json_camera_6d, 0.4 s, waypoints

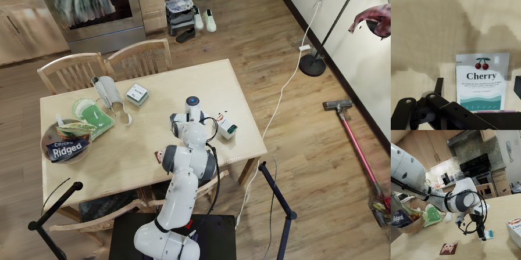R -17 7 1765, -2 45 89, -47 -79 39, 88. Camera 1589, 1 -46 -89
{"arm": {"position": [-0.017, 0.007, 1.765], "rotation": [-0.884, 0.410, -0.224, -0.467, -0.792, 0.395], "gripper": 0.088}}

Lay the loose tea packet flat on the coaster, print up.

{"arm": {"position": [-0.015, 0.004, 1.777], "rotation": [-0.886, 0.407, -0.221, -0.463, -0.788, 0.405], "gripper": 0.088}}
